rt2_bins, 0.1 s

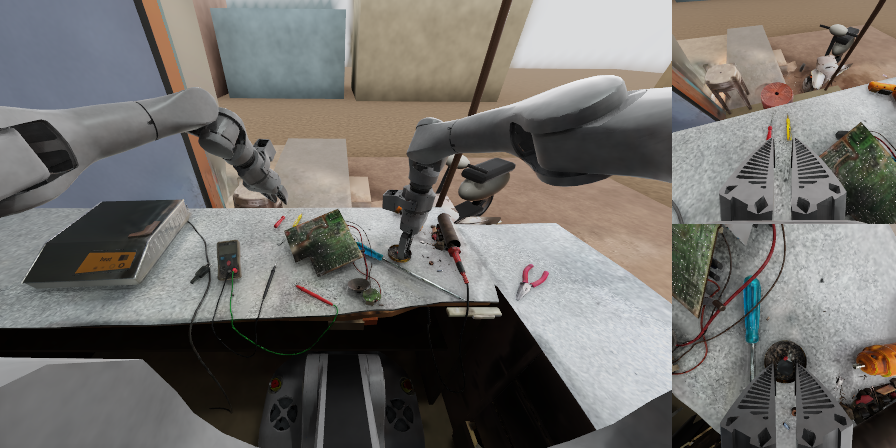R 369 -200 23, 4 0 -100, 83 -55 3, 35. L 485 214 148, 56 -15 -82, -26 -97 0, 31. Base. Camera -231 25 573, 81 0 -59, 0 -100 1

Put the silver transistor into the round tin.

0 127 126 140 128 128 126 180 128 128 128 128 128 128 186 128 128 128
